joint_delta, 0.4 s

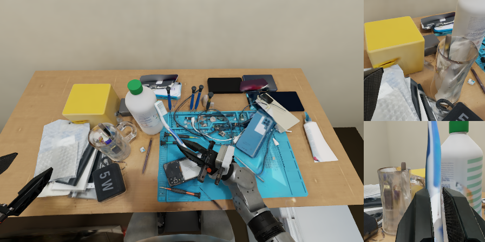R joints 2 -16 21 8 28 -34 49, 216 -10 145, 48 84 27, 87 -48 -5, 9. L joints 16 17 73 -38 -20 45 -83, 164 280 209, 90 -35 -27, -36 -93 3, 82. Camera 100 1 501, 46 -3 -89, -3 -100 2

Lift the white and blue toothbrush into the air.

R461528540505488487500491
